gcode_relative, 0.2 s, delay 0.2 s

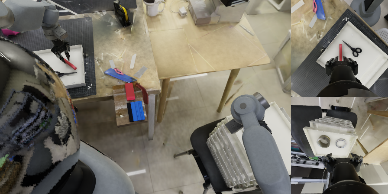R 586 -366 100, 48 -31 -82, 54 84 0, 101. L 471 596 20, -2 -3 -100, -99 16 1, 25. Camera 9 -168 950, 45 26 -86, 51 -86 0

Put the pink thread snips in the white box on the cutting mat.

T1 G91 G1 X0.0 Y0.0 Z0.0 A0.0 B0.0 C0.0 S101.8
T2 G91 G1 X0.6 Y-0.3 Z0.4 A0.0 B0.0 C0.0 S28.4
